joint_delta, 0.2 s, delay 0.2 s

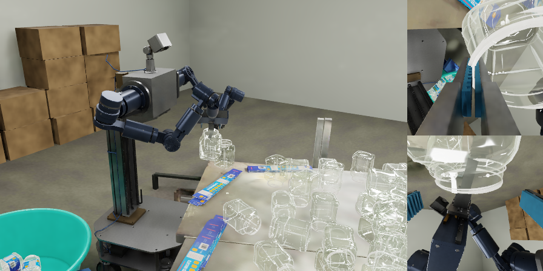R joints 156 -120 74 73 57 -113 -37, 332 20 308, -28 70 -66, -94 -34 4, 92. L joints -122 -84 132 -108 119 -89 101, 311 73 229, -10 -71 -70, 30 -69 66, 3. Camera 918 -1671 909, -33 88 -34, 94 35 0

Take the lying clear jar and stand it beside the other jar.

R564488610556490405548500 L500500500500500500500497
